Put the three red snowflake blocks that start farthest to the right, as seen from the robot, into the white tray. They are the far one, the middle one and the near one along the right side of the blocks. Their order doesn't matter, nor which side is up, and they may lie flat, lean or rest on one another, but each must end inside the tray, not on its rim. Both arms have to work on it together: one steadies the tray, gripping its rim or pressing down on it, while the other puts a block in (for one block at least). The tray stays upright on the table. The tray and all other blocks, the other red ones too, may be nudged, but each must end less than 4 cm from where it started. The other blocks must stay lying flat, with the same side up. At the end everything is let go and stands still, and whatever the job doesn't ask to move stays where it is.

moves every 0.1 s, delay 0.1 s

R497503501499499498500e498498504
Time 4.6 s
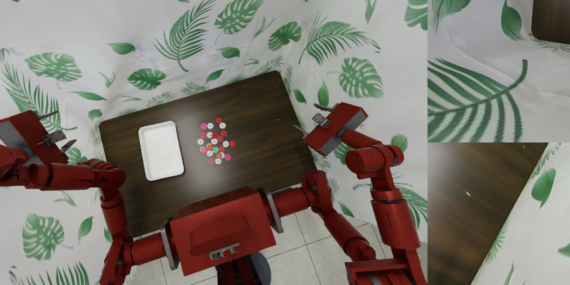C582 R588670297484583554562466571094e598604189 L381647281482583553524556421094e424642241

R487508506497495494500e493493516
R473519509493489487500e486487531
R459531509490483482500e479484545
R446543506488479481500e474485556
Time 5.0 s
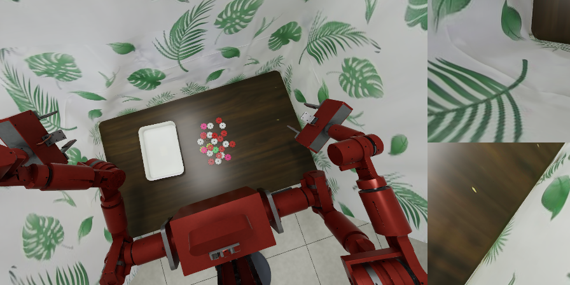C582 R580677298490589545548465580094e595601197 L381647281482583553524556421094e424642241

R436552500486475482500e470489565
R430559490485472484500e467496570
R426563478484471487500e466504570
R426561467484471492500e466511566
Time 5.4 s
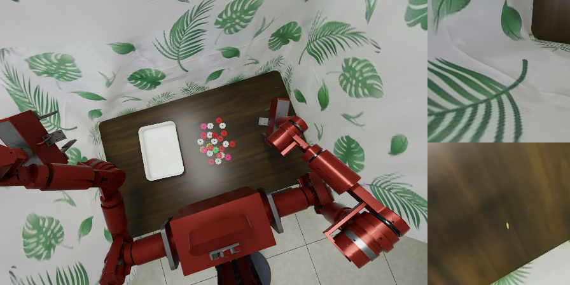C582 R549703295502598521499479598094e581599226 L381647281482583553524556421094e424642241

R432554460485474496500e470516558
R442543459486480499500e475518548
R455530464489485501500e481516535
R473517478494492501500e489510520
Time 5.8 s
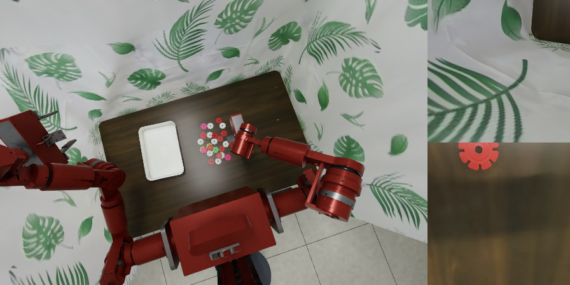C582 R525721278502600501467499594094e571604246 L381647281482583553524556421094e424642241

R490506492498498501500e496504508
R497500500
R498499502
R498499502
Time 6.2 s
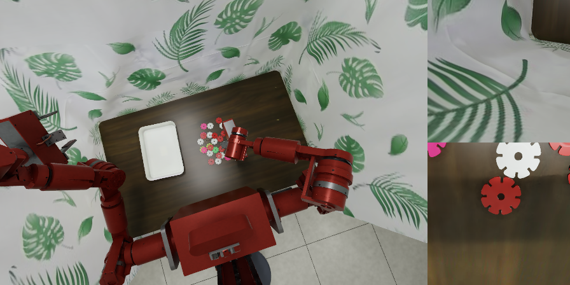C582 R522723276501600500464501593094e569606249 L381647281482583553524556421094e424642241

R498499502
R498499502
R499499502
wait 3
L500503500499499499500e500500500
L502511501497497495500e501500500
L504521502493494490500e501501500
L506530502490492487500e501501500
L509536502487490485500e501502500
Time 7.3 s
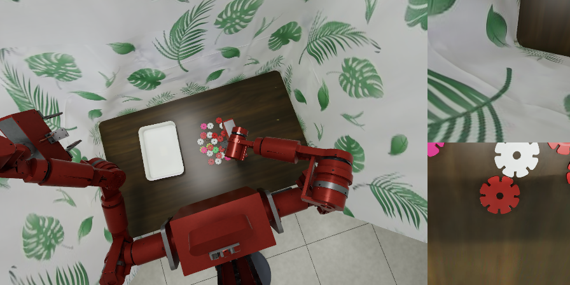C582 R522723276501600500464501593094e569606249 L383655281489589544538544419094e424642241

L513540502484489485500e501502500
L515542501482489487500e501503501
L516541500481490489500e501504501
L518539499482491491500e501503501
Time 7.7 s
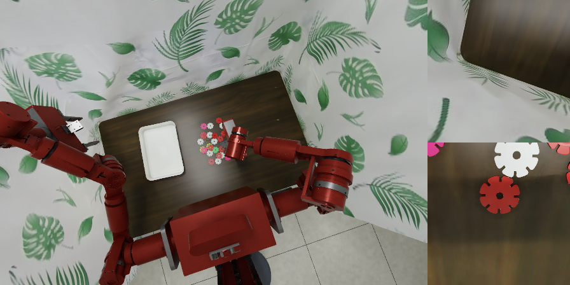C582 R522723276501600500464501593094e569606249 L388670281502598522556517419094e425643241

L518535499483492494500e501504502
L518530500484493497500e500505502
L516525501487495499500e500504502
L514520502490497500500e501504502
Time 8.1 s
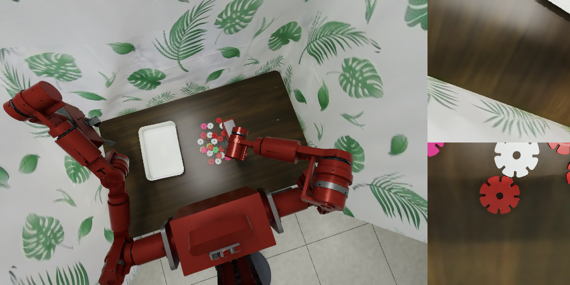C582 R522723276501600500464501593094e569606249 L396685281508600496567492426094e425645242

L510515502493498500500e501503501
L506508501497498500500e501502501
L502503500e501502500
hold
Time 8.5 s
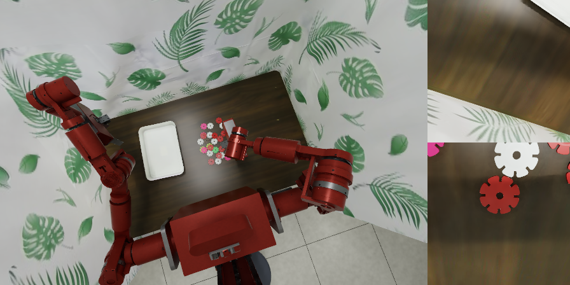C582 R522723276501600500464501593094e569606249 L399689282508599490568487428094e425646242

hold
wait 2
Le499500500
L500502500499496499500e498499500
L499505501499492499500e496497499
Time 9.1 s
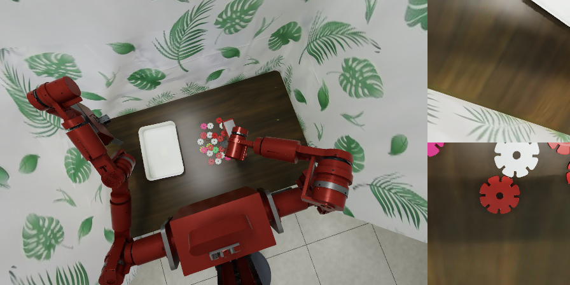C582 R522723276501600500464501593094e569606249 L399690282509599490570486430094e424646242

L498507501498489498500e496496499
L498509500497485498500e494495499
L499511500497483498500e495495498
L500513500496482498500e494495498
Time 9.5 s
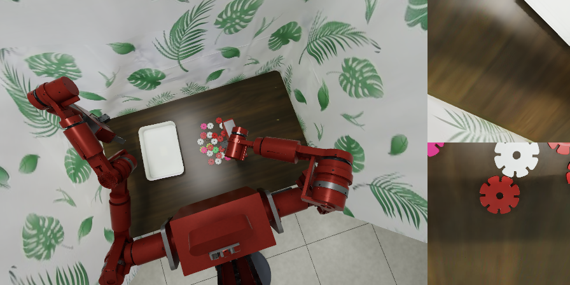C582 R522723276501600500464501593094e569606249 L398694282514598488583482447094e423644242

L501515500494481498500e492494498
L503517500493480498500e491494498
L505518499492480499500e492495499
L508519499492482500500e493495499
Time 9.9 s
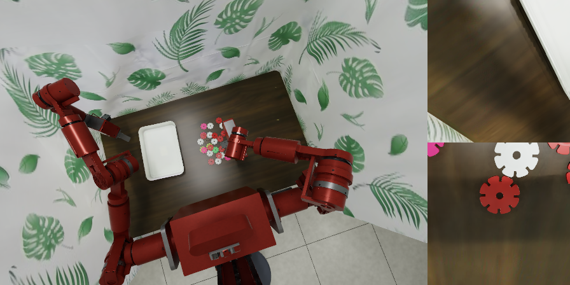C582 R522723276501600500464501593094e569606249 L400700282520597484593476472094e420642241

L510520499492483500500e494495499
L511520499491484501500e493496499
L512518499492486502500e494496499
L514517499493488503500e496496499
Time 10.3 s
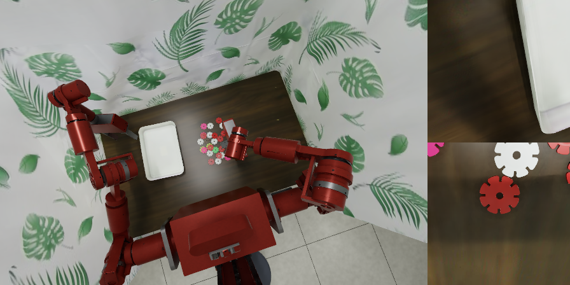C582 R522723276501600500464501593094e569606249 L405710282524594476597476503094e417641241

L514515499493490503500e497497499
L514513500494492503500e496498500
L512510500496493503500e498497499
L510508500497495503500e500497499
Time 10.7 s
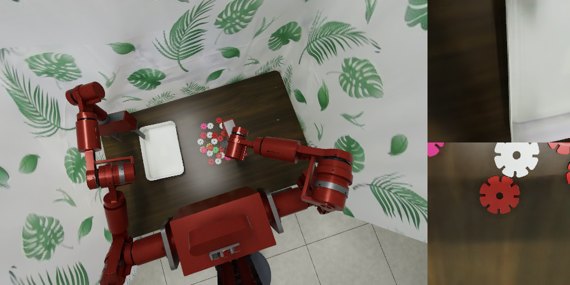C582 R522723276501600500464501593094e569606249 L411715281523593471597482518094e416640241

L508506500498497502500e499498500
L505503501e499499500
Le500499500
hold
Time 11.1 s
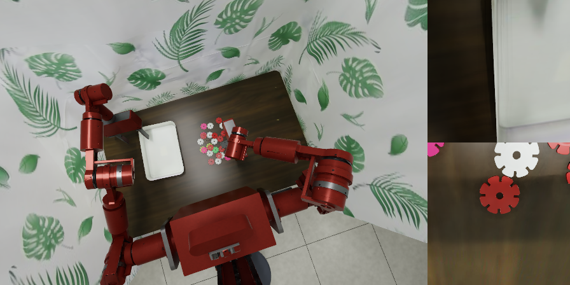C582 R522723276501600500464501593094e569606249 L413717281522593470596484521094e416639241

hold
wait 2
R503503501500500500460 L500503499500499500460
R505506503500500500460 L501506499500499500460
R505506503500499500463 L501507499500500500460
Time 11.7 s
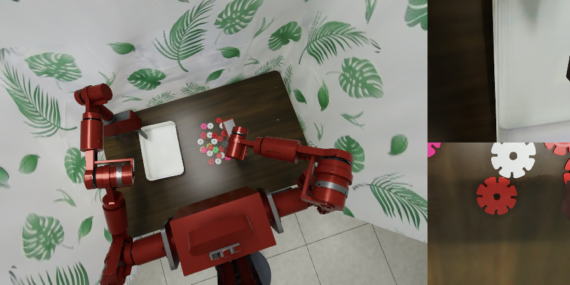C582 R522724277501600500465500594060e570606251 L413718281522593470596484522060e415639241

R504505503500499500482e507503515 L501506499500500500460
R503505503500500500492e508503516 L501505499500500500469e492495497
R503504501 L501504499500500500487e490494497
R502503501 L500504500500500500495
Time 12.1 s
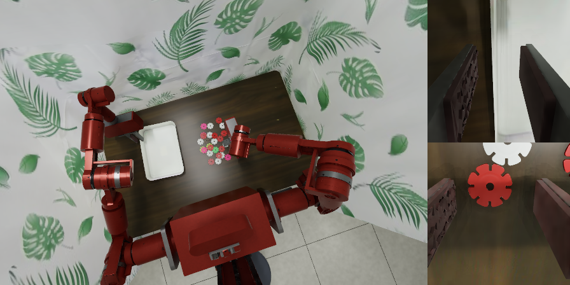C582 R524726279501600500464500593044e571607254 L413720281522593470596484522021e415638240

R500503500 L500504500
R500503500 L500504499
R500503500e502502507 L500504499e491496498
R500502500e503502508 L501504500e489495497
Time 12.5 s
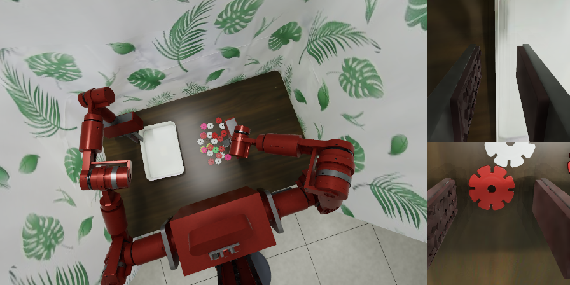C582 R524727279501600501465500594044e571607255 L414722281522593470596484522020e413638240

R500502500 L500503500
L500503500
R500501500 L500502500
R500501500 L501502500e491497498
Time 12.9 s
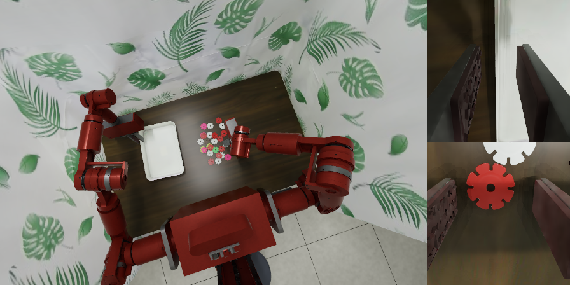C582 R524727279501600500464500593044e572608257 L413723281522593470596484522020e410637240

R500502500 L501502499e489496497
R500502499 L500502500
R500501500 L500502500
R500501500 L500503500
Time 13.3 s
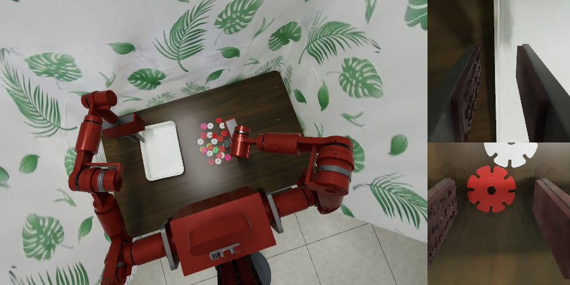C582 R524728278500600500464500593044e572608257 L414724281522593470596484522020e408637239

R500502500 L500503500
L500502499e490498498
R500501500 L500502499e487498497
R499501500 L500502500500500500481
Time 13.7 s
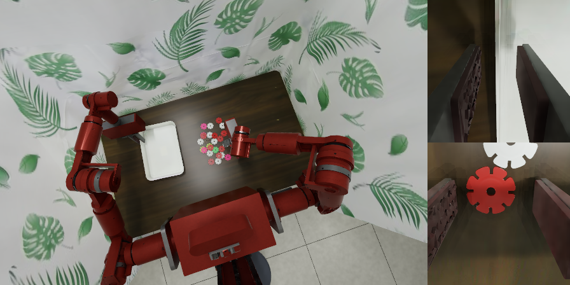C582 R524728279500600500464500593044e572608257 L414725280522593470596484522020e406637239

R500502500 L500501501500500500481
L500501500500500500495
hold
hold
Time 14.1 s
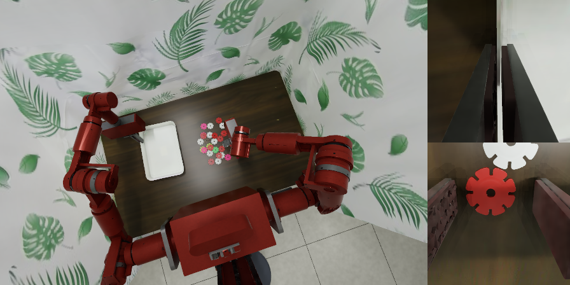C582 R524729278500600500464500593044e571608257 L414725280522593470596484522002e405636239

hold
R501501499
hold
R501501499
R501502499
R501502499
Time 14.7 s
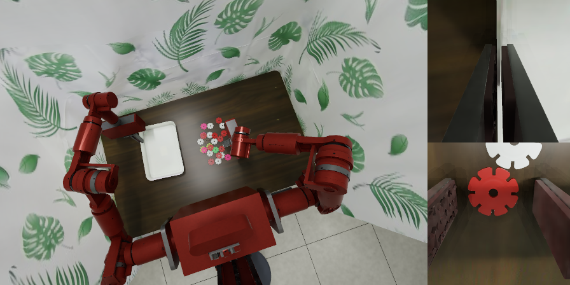C582 R524729278500600500464500593044e571608257 L414725280522593470596484522002e405636239

R501502500
hold
R500502500
R500502500
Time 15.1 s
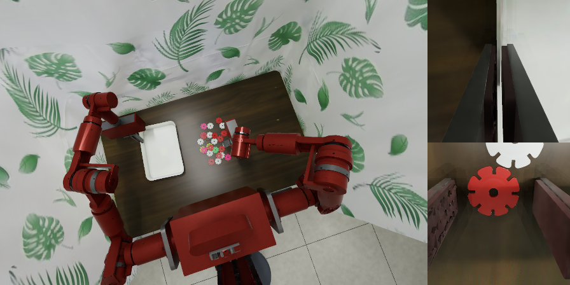C582 R524730278500600500464500593044e571608257 L414725280522593470596484522002e405636239

R500502499
R500502499
R501503500
R501503500
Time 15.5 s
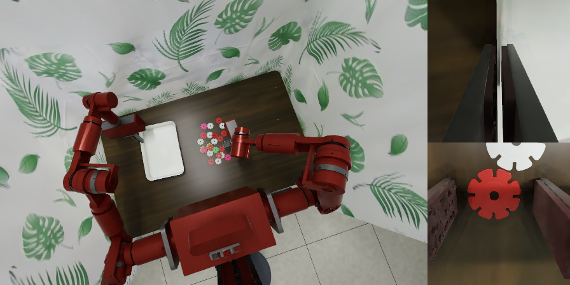C582 R524731278500600500464500593044e570608257 L414725280522593470596484522002e405636239

R500502500
R500502500
R500502500
R500502499
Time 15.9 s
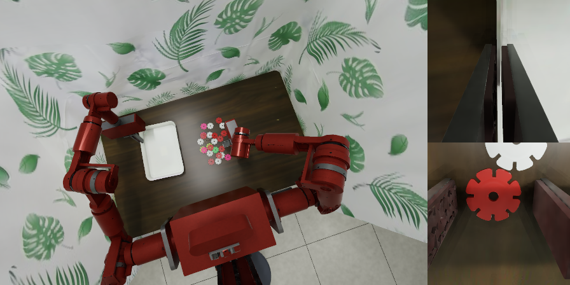C582 R524732278500600500464500593044e570609257 L414725280522593470596484522002e405636239

R500502499
R500502500
R500500500
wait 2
R500499499
R500498499
hold
R501500500500500500480
R501500500500500500480
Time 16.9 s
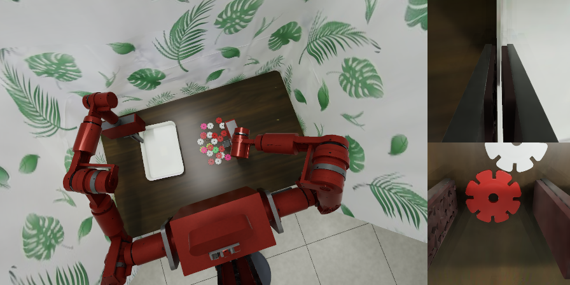C582 R524732278500600500464500593038e570609257 L414725280522593470596484522002e405636239

R500500500500500500492
R500500500500500500494
R500500500500500500494
R500500500500500500494
R500491500500500500504
R500483500
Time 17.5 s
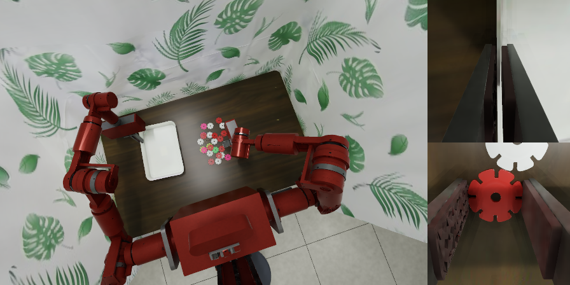C582 R525731278501600500464500593030e572608257 L414725280522593470596484522002e405636239

R489476497499494506500
R479472494498489512500
R467471491498488515500
R458471489497488515500
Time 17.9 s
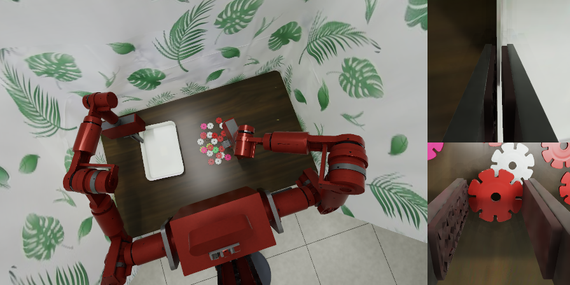C582 R517720275488599497453497588030e579606259 L414725280522593470596484522002e405636239

R456470488497488514500
R457471488498488514500
R475483493499493508500
R493496498499498502500e503503508
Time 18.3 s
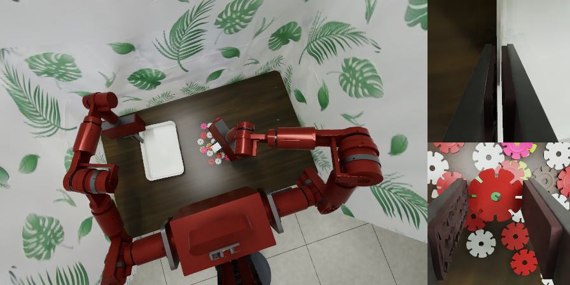C582 R501710271471595491441489580030e583607262 L414725280522593470596484522002e405636239

Re503502505
hold
hold
hold
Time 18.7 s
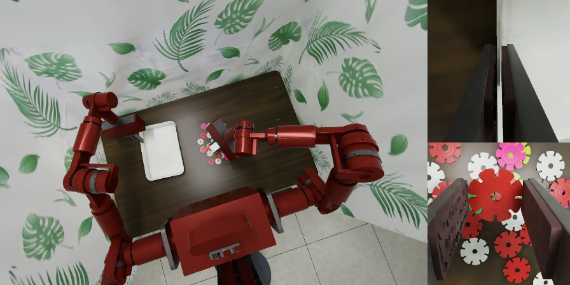C582 R501710271471595491441490580030e581610265 L414725280522593470596484522002e405636239

R488501499501497502500e493504504
R455505495502490506500e473516514
R418510485502482511500e449532523
R396514471501478515500e436547524
R395513460499480516500e436554519
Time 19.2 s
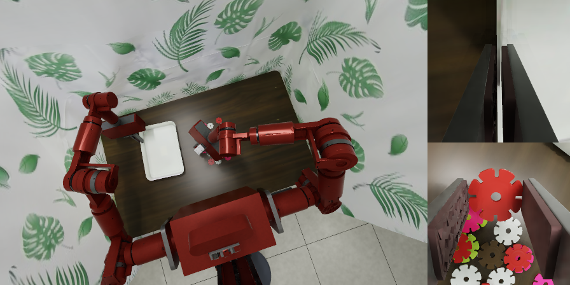C582 R477712268462591487429480568030e570617270 L414725280522593470596484522002e405636239

R413509459497485515500e448550510
R447506471497492510500e468534504
R480503487499497504500e488514501
R496501497
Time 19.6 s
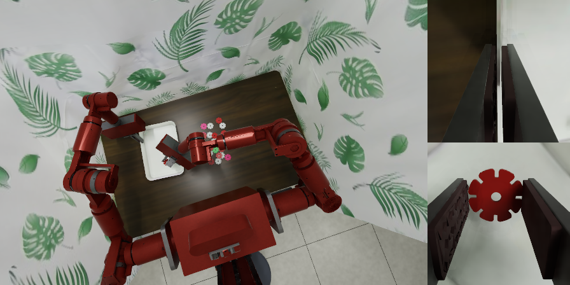C582 R446716254449583476422468554030e551634274 L414725280522593470596484522002e405636239

hold
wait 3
R499505499
R498511499
R497514498
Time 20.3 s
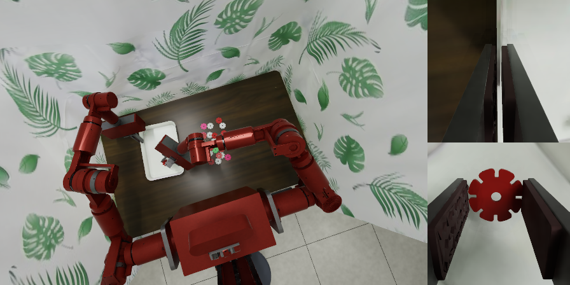C582 R446716254449583477422467554030e551635275 L414725280522593470596484522002e405636239

R498515499e496514507
R498514499499500499500e497515509
R498513498
R498515497
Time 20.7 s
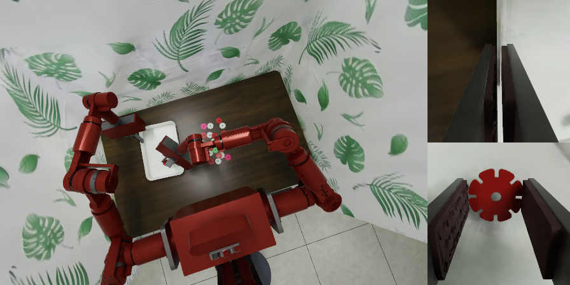C582 R445722254449583477422468554030e549640277 L414725280522593470596484522002e405636239

R498512499
R499506499500500500514
R500501500500500500513
R500500500500500500506
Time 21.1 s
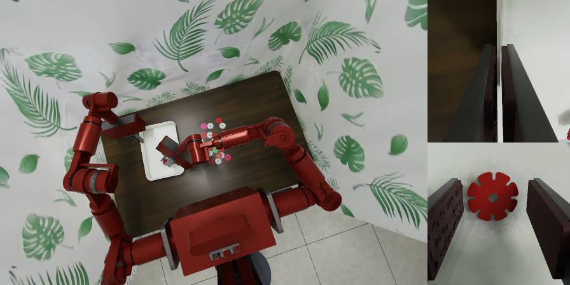C582 R443725255449583477423467555043e548644279 L414725280522593470596484522002e405636239

hold
hold
hold
R500492500
R500483500
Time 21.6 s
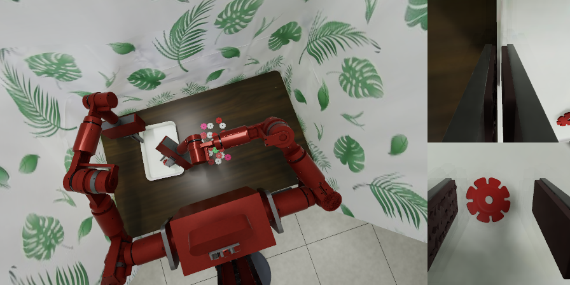C582 R444725254449583477422468554043e549643279 L414725280522593470596484522002e405636239

R507479504
R514478507
R522477513e526492516
R528477516e532492519
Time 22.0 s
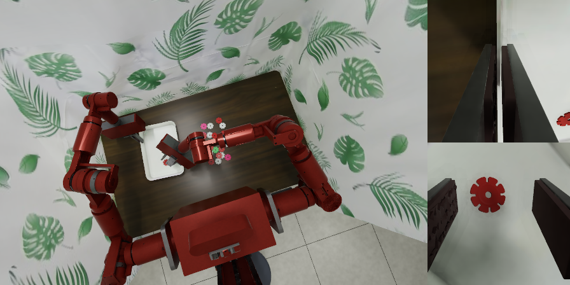C582 R448717256449583477422468554043e553640280 L414725280522593470596484522002e405636239

R517486512
R505495504
hold
hold
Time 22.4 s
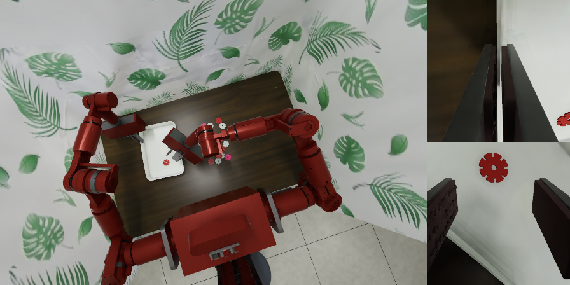C582 R454712260449583477423468555043e560637284 L414725280522593470596484522002e405636239

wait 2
R515510511504499496500e505496501
R555530538513496486500e516487502
R602544566519492474500e528478501
R631539577519491467500e535474499
